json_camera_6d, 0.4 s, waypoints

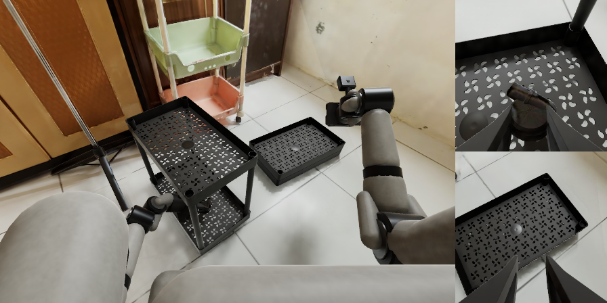R 341 -110 737, 3 -1 100, 100 2 -3, 26. L -84 184 770, 72 22 66, 40 64 -65, 30. Base. Camera 741, 0 -70 -71
{"right": {"position": [0.341, -0.110, 0.737], "rotation": [0.021, -1.000, -0.013, 0.999, 0.021, -0.031], "gripper": 0.026}, "left": {"position": [-0.084, 0.184, 0.770], "rotation": [0.564, -0.736, -0.374, 0.403, 0.641, -0.653], "gripper": 0.030}, "base": [0.000, 0.000, 0.000]}

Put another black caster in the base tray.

{"right": {"position": [0.341, -0.110, 0.737], "rotation": [0.022, -1.000, -0.013, 0.999, 0.023, -0.027], "gripper": 0.027}, "left": {"position": [-0.062, 0.191, 0.791], "rotation": [0.559, -0.738, -0.377, 0.405, 0.640, -0.653], "gripper": 0.000}, "base": [0.000, 0.000, 0.001]}
